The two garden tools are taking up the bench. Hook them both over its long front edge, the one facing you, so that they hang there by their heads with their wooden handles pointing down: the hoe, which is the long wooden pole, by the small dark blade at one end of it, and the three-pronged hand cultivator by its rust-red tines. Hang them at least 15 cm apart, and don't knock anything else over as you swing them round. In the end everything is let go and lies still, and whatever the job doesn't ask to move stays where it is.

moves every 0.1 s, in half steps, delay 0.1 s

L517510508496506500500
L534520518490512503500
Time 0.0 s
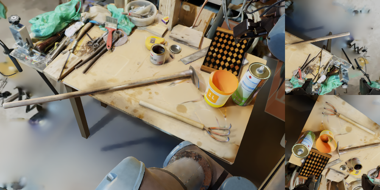C555 R582615382494589546400496494088 L402610373500587550400502497088

L564536531485522506500
L587548545479530508500
L617564558471540509500
L638578568467548512500
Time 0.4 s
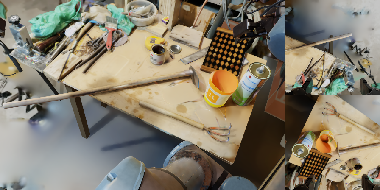C555 R582615382494589546400496494088 L409614376502590544400500504088

L657590574461554514500
L667598577459556514500
L675602578460558516500
L677606578460558516500
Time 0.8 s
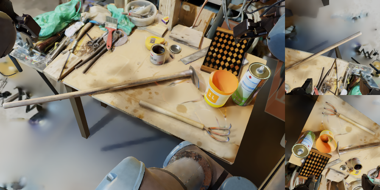C555 R582615382494589546400496494088 L426624385505595529403497526088

L681608575461560516500
L681608575461560516500
L683610573463560514500
L683610573463558514500
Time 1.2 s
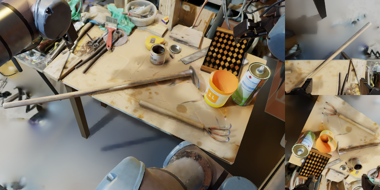C555 R582615382494589546400496494088 L448637394503599512413497549088

L683610573463558514500
L685610573465558514500
L685610571465558514492
L685612571465558514492
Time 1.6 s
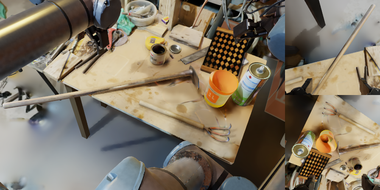C555 R582615382494589546400496494088 L469650403498600497427501569088

L684614569467558514485
L684616569467558514485
L676616566469554511481
L669616560471552511486
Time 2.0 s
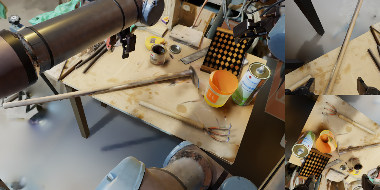C555 R582615382494589546400496494088 L491663412490598484446508584078

L652614552473548509481
L640612545475544509485
L616608536479538506481
L597606526483534506485
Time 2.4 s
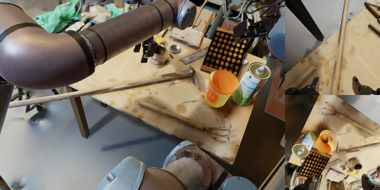C555 R582615382494589546400496494088 L510677418482595476463516592063

L568598515486524503488
L545592505490518503493
L526568499494512503500
L514544499496506502500
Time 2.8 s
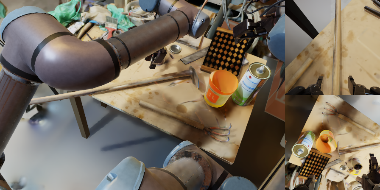C555 R582615382494589546400496494088 L519689421477593472473522594050

L508526499
L504514500
L504506502
L502502502
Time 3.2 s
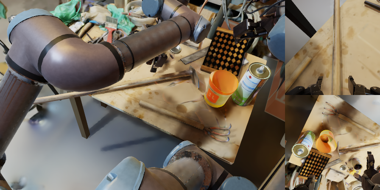C555 R582615382494589546400496494088 L520693420476593471475523594050

hold
hold
hold
hold
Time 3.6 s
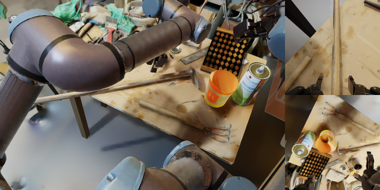C555 R582615382494589546400496494088 L521693421475593471475523594050

L495518494504502500500
L493538489506502499500
L488560481508502499500
L484570478510502499500
L484572478508502499500
L482570478508500499500
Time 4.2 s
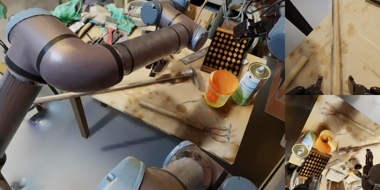C555 R582615382494589546400496494088 L519699419475593474476520595050

L484558482
L486546485
L489534489
L491526491
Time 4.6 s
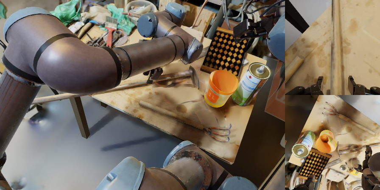C555 R582615382494589546400496494088 L518707417475594476476518595050

L493518493
L495512494
L498506496500500500460
L498504498500500500460
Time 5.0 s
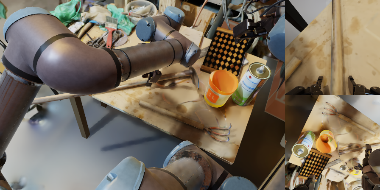C555 R582615382494589546400496494088 L517710416475594477476517596050

L498500498500500500460
hold
L498500498500500500460
L498500498500500500472
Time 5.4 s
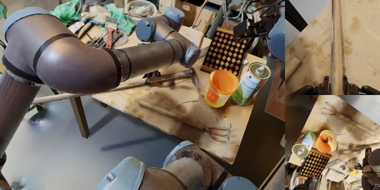C555 R582615382494589546400496494088 L517710416475594477476517596026

L498500498500500500476
L498500498500500500476
L494482497500500500476
L488466497502498500490
L463454490510494499490
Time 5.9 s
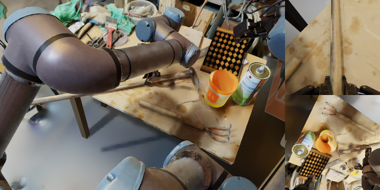C555 R582615382494589546400496494088 L517710416475594477476517596024

L440446486518488498490
L415454477530480499490
L398462467538472498490
L401464454546466497490
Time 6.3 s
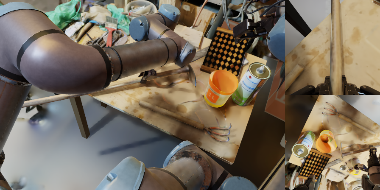C555 R582615382494589546400496494088 L511705414476595482472511595024

L408460445552460494490
L427454439555456492490
L443450436557454490490
L451452439559454490490
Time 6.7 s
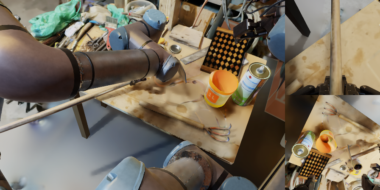C555 R582615382494589546400496494088 L500701408479598498458493590024

L456456442559454488490
L450466449559454488490
L447476455561456487490
L437488460561456487490
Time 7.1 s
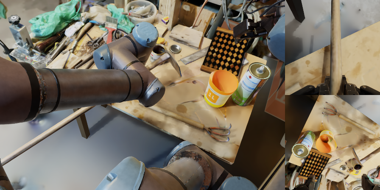C555 R582615382494589546400496494088 L494696401481597519441474577024

L430498465561456487490
L422508468561456487490
L416514471561456487490
L412520471559454488490
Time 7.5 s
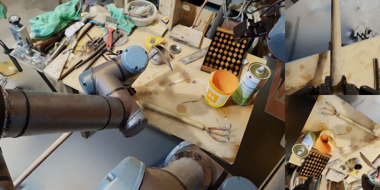C555 R582615382494589546400496494088 L486696397480590539427460556024

L410524471559454488490
L408528472557452486490
L408532470555450486490
L408540470553448486490
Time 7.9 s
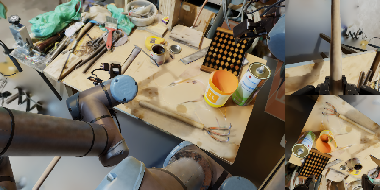C555 R582615382494589546400496494088 L475699393475579555417453530024

L408546470551446485490
L408560470551446485490
L408572472549446485490
L411590473549446485490
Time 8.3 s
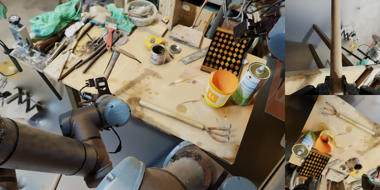C555 R582615382494589546400496494088 L466704390467570564411454504024

L413604475547448485490
L415620479547448487490
L420634482547450487490
L424644488547452487490
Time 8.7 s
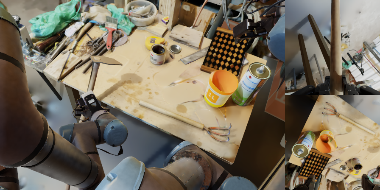C555 R582615382494589546400496494088 L454717386454558568411463472024

L429652494547452487490
L442656502547452487490
L451656511547452485490
L466644524547452485490
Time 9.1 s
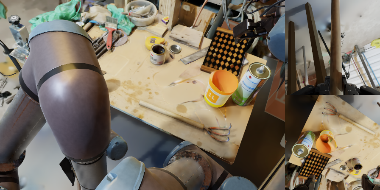C555 R582615382494589546400496494088 L446735386443547567418475448024

L481630532547454485490
L501606544545456485490
L518584552543460485490
L532562559537464486490
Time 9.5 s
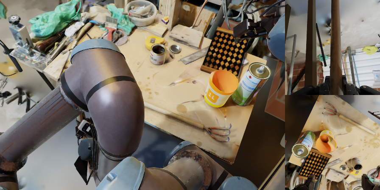C555 R582615382494589546400496494088 L444751389433539563429492430024

L541546564533468486490
L545538564527474489490
L545534562523478489490
L538534552515486494490
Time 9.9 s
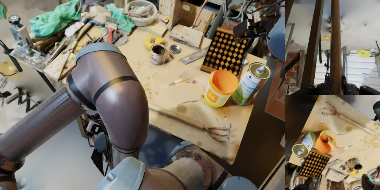C555 R582615382494589546400496494088 L448757396427534559439506421024

L529534543512490495490
L519526530506494497490
L510518519
L505510510
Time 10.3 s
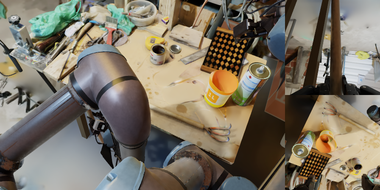C555 R582615382494589546400496494088 L452761402425533557443511418024

L501504506
hold
hold
hold
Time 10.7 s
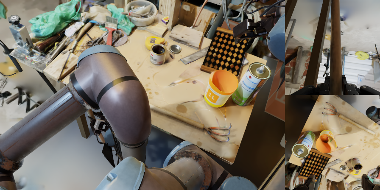C555 R582615382494589546400496494088 L453762403424532557444512418024

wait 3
L500504500
L500510502
L502514504502500500490
L503516506
L503516506
L503514506
L502512504
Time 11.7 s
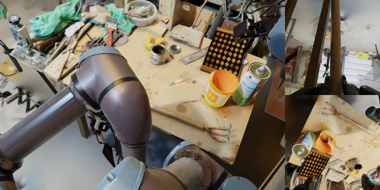C555 R582615382494589546400496494088 L453764403424532557444512418024

L500510504
L500506502
hold
hold
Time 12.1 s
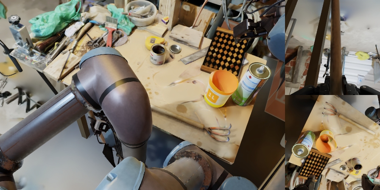C555 R582615382494589546400496494088 L453765404424532557444513418024

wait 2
L502504500
L502508500
L502508500
L500510500
L500508500500500502540
L500506500500500502540
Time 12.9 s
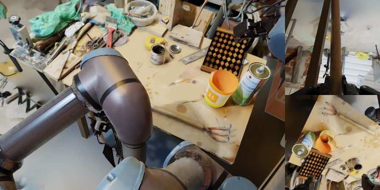C555 R582615382494589546400496494088 L453766404424532557444513418024

L500504500500500502540
L500502498500500500540
L500502498500500500540
L500500498500500500525
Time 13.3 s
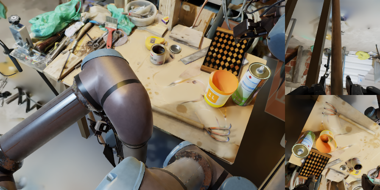C555 R582615382494589546400496494088 L453767404424531557444512418048

L500500498500500500510
hold
hold
hold
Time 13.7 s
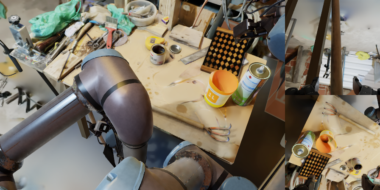C555 R582615382494589546400496494088 L453767404424531557444513418066

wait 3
L509498491500500496500
L518496482497500492500
L532496464496500478500
L543494451492500467500
R494510501498496498500 L541478429491500451500
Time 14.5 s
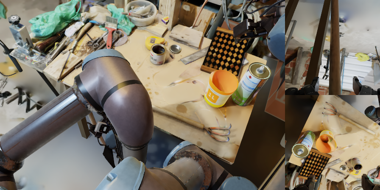C555 R582615382494589546400496494088 L454767401425534557444513418066

R488520499498490498500 L535462410489500437500
R480538500496484496500 L523422395491500435500
R474552499493478495500 L512386384493498434500
R466566500493470495492 L506352389494498440500
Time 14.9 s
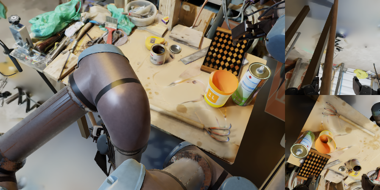C555 R580617382493589545400497491088 L458762391435553555449523417066

R460578498491466493492 L503328393496498446500
R451592497491460491488 L513314412496500448500
R445604498489456491488 L525304429496502448500
R439614496489452489489 L546302457498508446500
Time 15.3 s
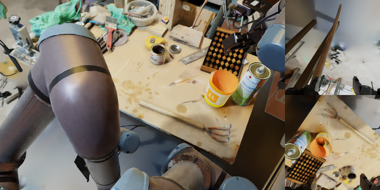C555 R576626382490591541403499478081 L460743379449567553456532416066

R437620495487448489492 L562304479500512444500
R435624493487446489491 L586318511506520439500
R435626493487444489492 L605332537511526436500
R433628491487444489491 L621354561517534434500
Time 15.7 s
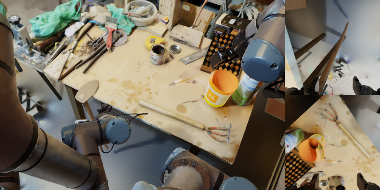C555 R568640381486593533409502458072 L467720376468577555461542418066

R432626489487442489492 L633372580525538431500
R432626485487442489490 L638390590533544428500
R432624483489440489492 L639402592538546426500
R436622483489442489490 L627410577546550425494
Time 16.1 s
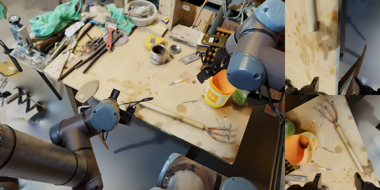C555 R560655380483595525422502437065 L483704384500577564463559428066

R438618482489444489492 L615412562550552422494
R442614482489448491491 L598412536556552422491
R444610484489450491493 L584408513562554419491
R450604485491456493491 L567408491564552419491
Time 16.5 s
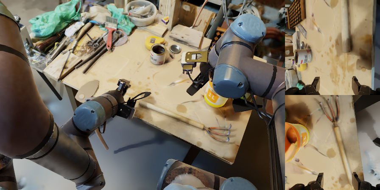C555 R553669378483597516439502421056 L497696392533561572472579446061

R454598487493460493492 L556408474564552419494
R461592488493466495490 L544412461562548423492
R465588490495472494492 L533418454561546427494
R469580493496478496494 L523428451555540436492
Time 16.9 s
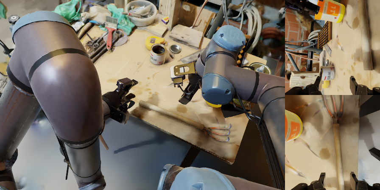C555 R548680377483598511452501412050 L504688392558536574487593466056

R475574495496482496500 L515440454548534445494
R480566498498488498500 L510454463538526456500
R484560500498492498500 L509466471530520465500
R490544499 L506478481520514476500
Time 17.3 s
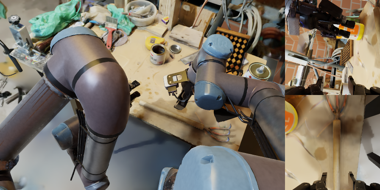C555 R544690376484598507460500408043 L508679386575500566510599489049

R494528499 L503486488512508485500
R496516498 L501492494507504491500
R498508498 L500496498504502496500
R498504498
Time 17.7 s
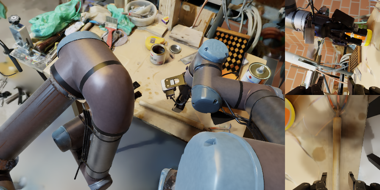C555 R543694377484599507462500408043 L509677384578490562518598494048

R500504498
hold
hold
hold
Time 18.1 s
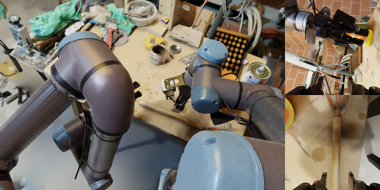C555 R543694376484599506462500408043 L509677384578489562518598495048

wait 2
R496518502
R490538505498500502500
R487562507
R483578508496502502500
R483580506
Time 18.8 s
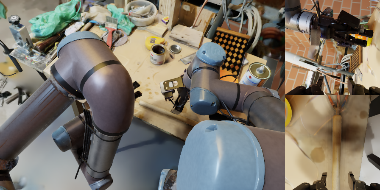C555 R542698377484599506462499408043 L508677384578489562518598495048

R482578504
R486564503
R488554503
R490540501
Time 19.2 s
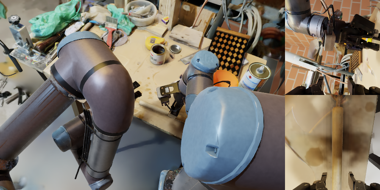C555 R541708377483598505461498408043 L508677384578489562518598495048

R492532501
R494522501
R496516500
R498510500500500500460
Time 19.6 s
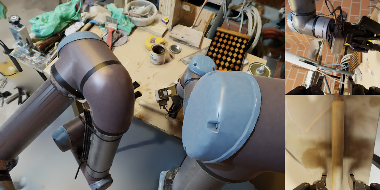C555 R540712378483598505461498408043 L508677384578489562518598495048

R498506500500500500460
R498504500500500500460
hold
R500502500500500500467
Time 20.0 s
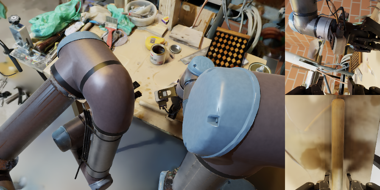C555 R540713378483598505461498408028 L508677384578489562518598495048

R500500500500500500478
R500500500500500500478
R500500500498500500478
R498482502498502502490
R497466506496504504490
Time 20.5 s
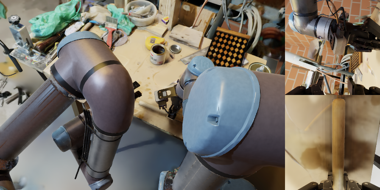C555 R540713378483598505461498408022 L508677384578489562518598495048

R488448521493516511490
R482432538490528517490
R470430556485544526490
R461432571479556532490
